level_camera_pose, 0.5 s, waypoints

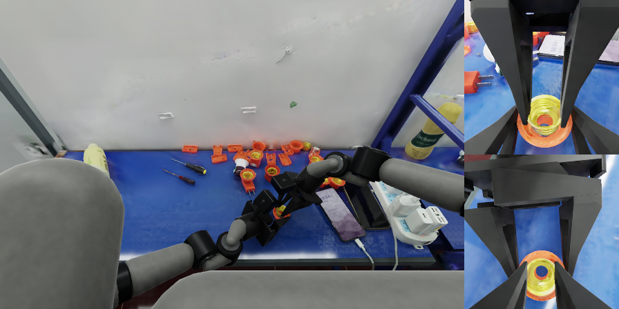R 134 543 321, -52 82 -25, -42 1 91, 24. L 133 559 320, 84 25 49, 50 1 -86, 46. Base. Camera 586, 0 72 69, 100 0 0
R534636330448582475458501591024 L533640330584525549550501414046 B500500500

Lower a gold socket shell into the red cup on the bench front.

R534637330449582475458502591014 L533640330584525549550501414038
